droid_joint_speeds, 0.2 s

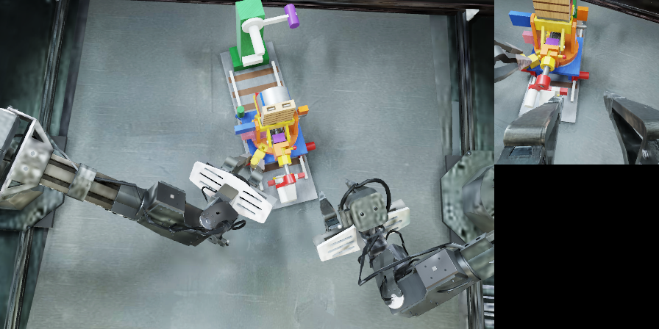R joints 36 3 32 121 -84 -57, -19 -138 152, 80 34 -49, 42 -90 7, 40. L joints -15 20 15 58 57 68, 42 0 86, 65 -35 -68, -47 -88 1, 13. Camera -184 7 948, 25 1 -97, 5 -100 1

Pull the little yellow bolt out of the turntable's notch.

[-0.10, -0.64, 0.64, -0.04, 0.53, -0.48, 0.16, 0.00, 0.00, 0.00, 0.00, 0.00, 0.00, 0.84]
